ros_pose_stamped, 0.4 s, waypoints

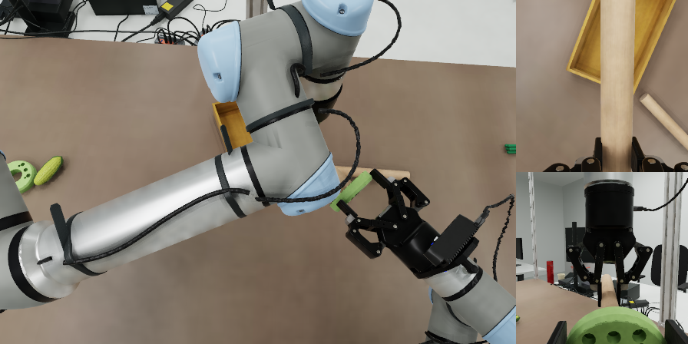R 438 -213 301, 72 70 0, 70 -72 0, 84. L 538 -115 278, 0 0 -100, 70 -71 0, 27. Camera 227 -29 834, 39 -2 -92, 4 -100 4
right_pose: {position: {x: 0.4375, y: -0.2127, z: 0.3013}, orientation: {x: -0.655, y: -0.266, z: -0.655, w: 0.266}}
right_gripper: {position: 0.0837}
left_pose: {position: {x: 0.5376, y: -0.1150, z: 0.2778}, orientation: {x: -0.926, y: -0.378, z: -0.001, w: 0.002}}
left_gripper: {position: 0.0266}

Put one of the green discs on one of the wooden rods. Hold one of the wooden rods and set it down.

right_pose: {position: {x: 0.4568, y: -0.1948, z: 0.3011}, orientation: {x: -0.655, y: -0.266, z: -0.655, w: 0.266}}
right_gripper: {position: 0.0616}
left_pose: {position: {x: 0.5373, y: -0.1152, z: 0.2777}, orientation: {x: -0.926, y: -0.378, z: -0.001, w: 0.002}}
left_gripper: {position: 0.0081}
